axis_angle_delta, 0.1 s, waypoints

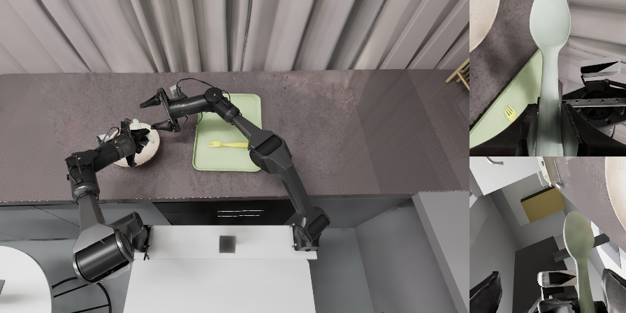R 329 233 178, -20 97 -13, -31 -19 -93, 79. L 265 235 162, 75 -49 -44, 44 -11 89, 18. Camera -187 -39 829, 49 -1 -87, -1 -100 1

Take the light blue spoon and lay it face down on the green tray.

right position: -0.7 0.2 1.3; rotation: 0.83 0.23 0.50 2.0; gripper: 8.0
left position: 1.8 0.4 3.6; rotation: -0.79 -0.37 0.48 17.9; gripper: 0.5
